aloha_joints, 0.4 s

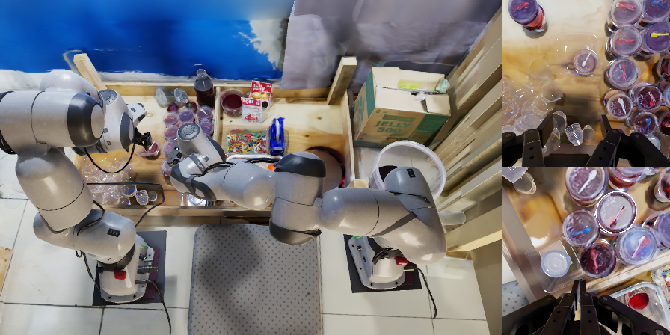R joints 94 60 -36 -92 49 135 -28, 299 177 138, -2 1 -100, 89 -45 -2, 5. L joints -15 13 11 -156 -9 169 4, 399 415 205, 1 1 -100, 2 -100 -1, 67. Camera -256 6 1489, 40 -1 -92, -5 -100 -1
[-0.255, 0.224, 0.194, -2.717, -0.164, 2.945, 0.064, 0.76, 1.649, 1.044, -0.634, -1.607, 0.848, 2.352, -0.489, 0.06]

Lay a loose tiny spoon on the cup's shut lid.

[-0.244, 0.215, 0.186, -2.706, -0.177, 2.908, 0.099, 0.76, 1.692, 1.079, -0.625, -1.558, 0.821, 2.346, -0.372, 0.00]
